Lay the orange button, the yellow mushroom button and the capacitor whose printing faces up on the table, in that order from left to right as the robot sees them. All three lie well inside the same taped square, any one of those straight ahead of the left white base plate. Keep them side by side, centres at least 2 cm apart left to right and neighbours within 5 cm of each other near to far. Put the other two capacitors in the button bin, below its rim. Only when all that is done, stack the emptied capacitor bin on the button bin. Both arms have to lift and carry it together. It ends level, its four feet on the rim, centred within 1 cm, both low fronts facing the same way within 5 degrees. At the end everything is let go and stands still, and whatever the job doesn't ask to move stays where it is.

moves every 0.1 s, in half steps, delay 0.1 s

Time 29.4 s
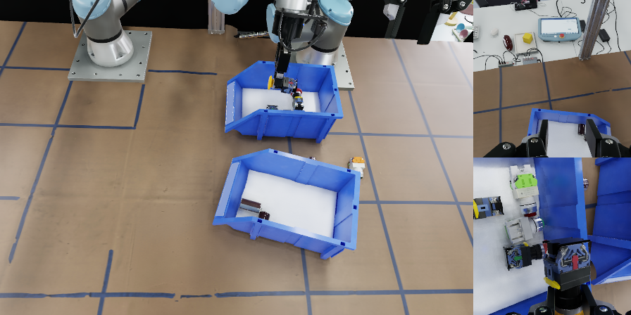C561 R542656394494587451488450414028 L561565330487577437401498517041

R655532335514528498490
R655534335514528498490
R655534333514528498490
R649546339512528496490
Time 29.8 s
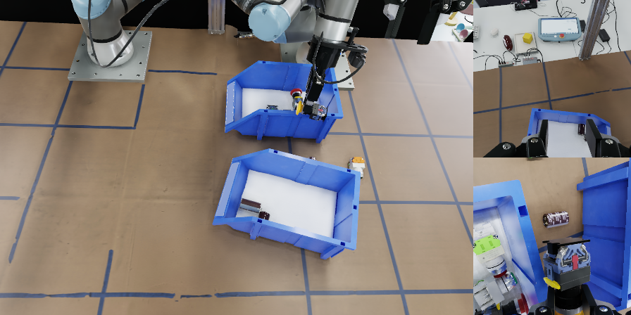C561 R561659375489590457478455413028 L561565330487577437401498517041

R643558347512526496490
R615588375510522498490
R591614401508516498490
R558636434506512498490
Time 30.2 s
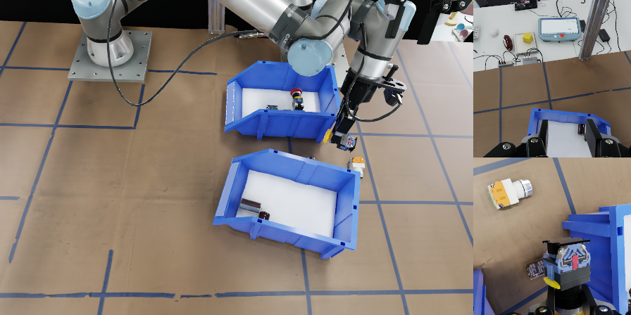C561 R579666357486592463468460414028 L561565330487577437401498517041

R536650460502506500490
R518646476
R510636488
R504610492
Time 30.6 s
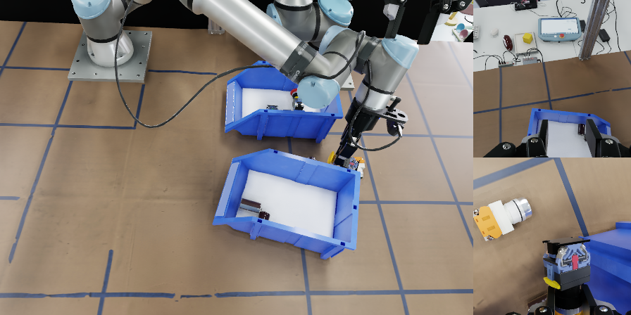C561 R584682351485592465465462414028 L561565330487577437401498517041

R500588496
R500566496
R498550498
R498534498
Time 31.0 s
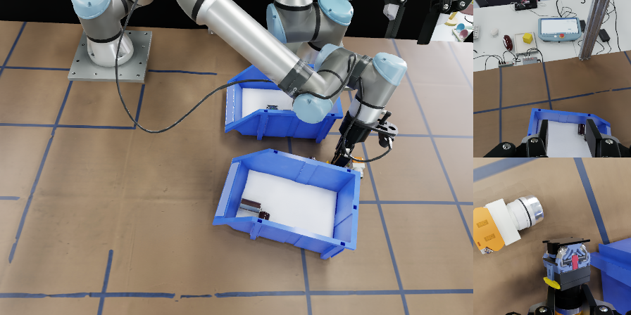C561 R584693351485592465465462415028 L561565330487577437401498517041

R498524498
R500514498
R500510498
R500506498
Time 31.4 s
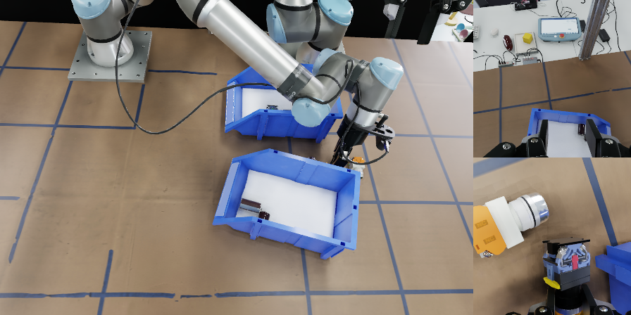C561 R584696351485592465465462415028 L561565330487577437401498517041

R500504496
R500504498
hold
hold
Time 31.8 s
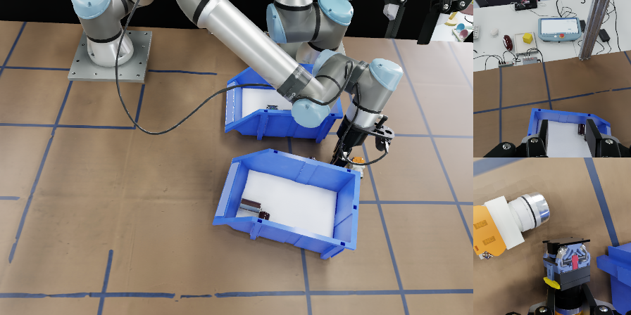C561 R584697350485592465465461415028 L561565330487577437401498517041

hold
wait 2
R500498500502500500514
R500498500502500500512
R500498500502500500512
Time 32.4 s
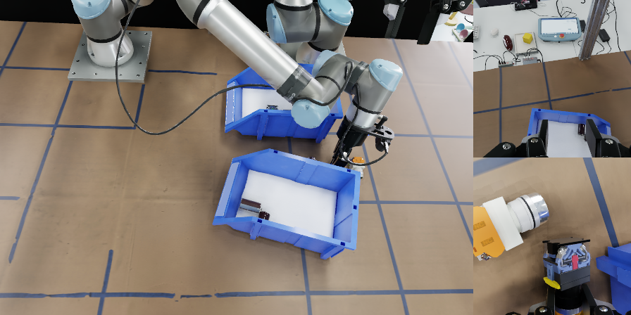C561 R584697350485592464465461415028 L561565330487577437401498517041

R500498500500500500512
R500500500500500500511
hold
hold
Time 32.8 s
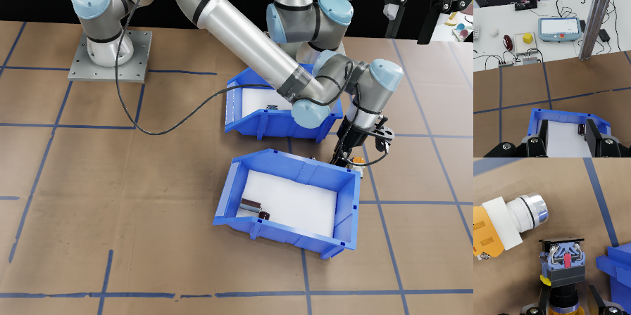C561 R584697350485592465465462414040 L561565330487577437401498517041

hold
R504478508
R508454518
R510406532
R514360544
R482328528502498498500
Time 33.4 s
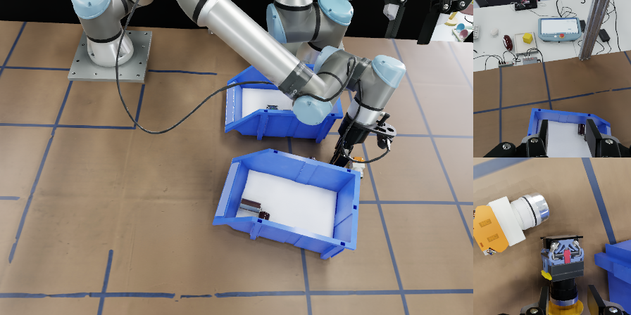C561 R585693352484592465465462414040 L561565330487577437401498517041

R450308510504496496500
R402322479506494496500
R362344449510492496500
R327388427512490496500
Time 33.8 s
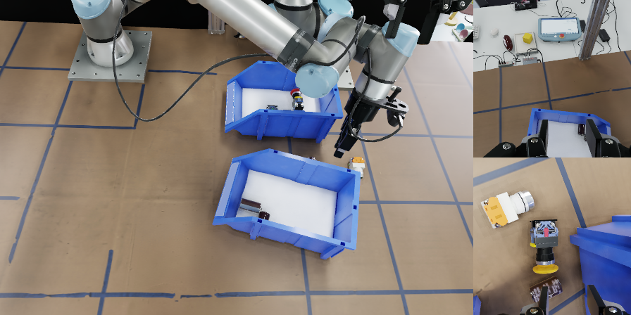C561 R580672353486593466466463413040 L561565330487577437401498517041

R307426411512490494500
R295456403512488494500
R289476400514488494500
R293486403512488494500
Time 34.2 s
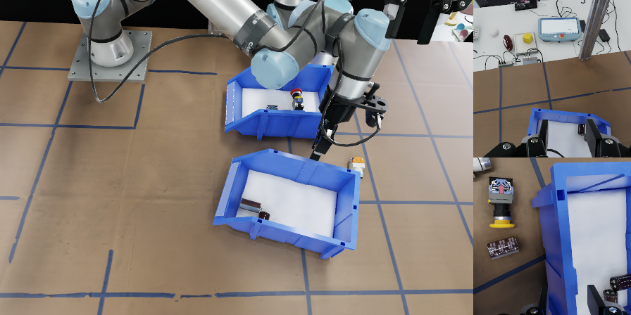C561 R558662343489595471469469410040 L561565330487577437401498517041

R301492407512488494500
R333494423510490496500
R364494437508492496500
R410496459506494498500
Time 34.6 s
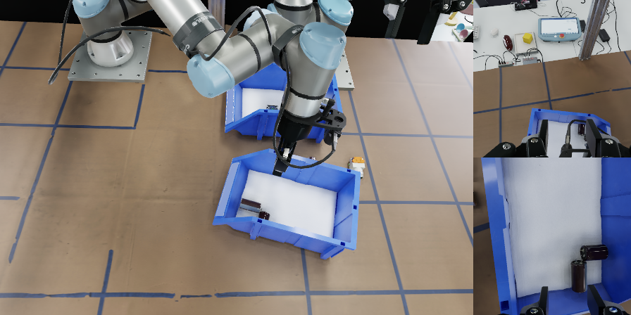C561 R535661332492597475473474407040 L561565330487577437401498517041

R444496474
R470496486
R486496494
R494496498
